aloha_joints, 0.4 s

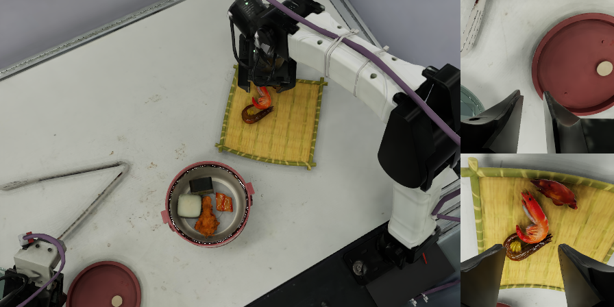R joints 10 121 102 -60 11 41, 424 -237 74, 22 -15 -96, -52 -85 1, 56. L joints 9 75 48 -47 21 50, 243 309 75, 30 -31 -90, -70 -71 1, 22. Camera 158 2 775, 23 -14 -96, -48 -88 1
[0.154, 1.318, 0.834, -0.821, 0.368, 0.869, 0.25, 0.183, 2.112, 1.776, -1.054, 0.191, 0.716, 0.64]

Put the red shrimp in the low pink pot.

[0.154, 1.318, 0.834, -0.821, 0.368, 0.869, 0.24, 0.177, 2.149, 1.631, -0.870, 0.175, 0.671, 0.64]
